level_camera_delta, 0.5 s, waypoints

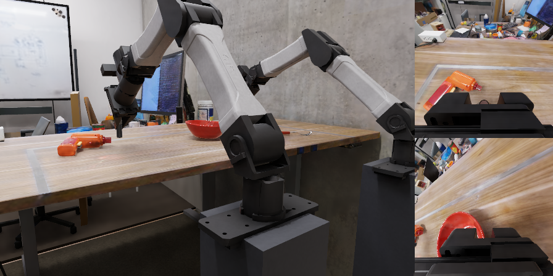R 60 166 1144, -59 72 36, 80 47 37, 4. L -273 129 922, -49 59 64, 79 0 61, 15. Camera 202, 0 18 98, 100 0 0

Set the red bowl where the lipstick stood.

R499473489501499498496 L497534515499503500485
